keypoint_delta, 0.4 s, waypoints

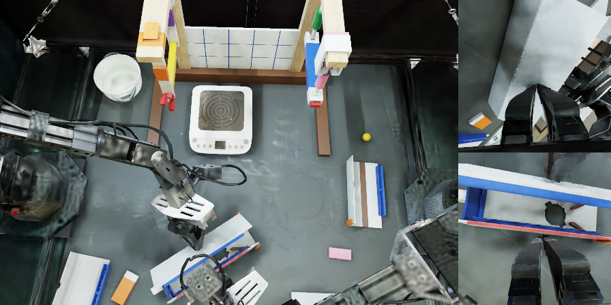R -22 789 18, -31 79 52, 74 -14 66, 0. L -66 746 81, 34 72 -60, 72 -61 -33, 0. Camera 836, 0 93 36, 100 0 0

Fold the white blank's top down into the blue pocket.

R500500500500500500500500500 L507512489502500502502500502
